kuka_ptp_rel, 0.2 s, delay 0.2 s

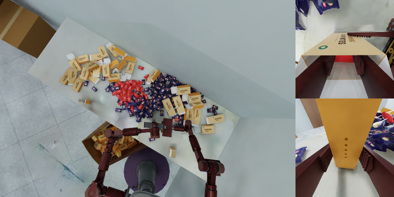R joints 15 99 100 43 -113 -71 43, 499 90 45, -21 93 -30, 98 21 -1, 40. L joints -7 85 -20 -76 -77 104 -80, 495 111 82, -11 -3 -99, 22 -98 0, 29. Camera 585 188 1441, 10 3 -99, 29 -96 0

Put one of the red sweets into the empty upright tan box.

R: GRIP(38.2)
L: PTP_REL {A1 -0.03, A2 -0.04, A3 0.07, A4 -0.45, A5 0.36, A6 -0.06, A7 -0.34}
L: GRIP(43.7)
